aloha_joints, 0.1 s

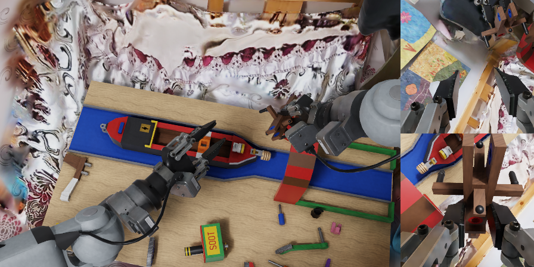R joints -103 -44 75 106 27 2 -43, 529 -101 424, 42 38 -83, 55 62 56, 23. L joints -9 -17 66 -130 -23 1 -19, 478 37 448, 72 -69 -4, -48 -46 -74, 39. Camera 106 59 1290, 40 1 -92, 3 -100 0
[-0.161, -0.298, 1.148, -2.268, -0.409, 0.017, -0.338, 0.38, -1.805, -0.770, 1.304, 1.853, 0.465, 0.038, -0.745, 0.23]

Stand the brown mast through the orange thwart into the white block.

[-0.163, -0.311, 1.144, -2.259, -0.409, 0.019, -0.341, 0.37, -1.825, -0.760, 1.326, 1.876, 0.472, 0.023, -0.673, 0.00]
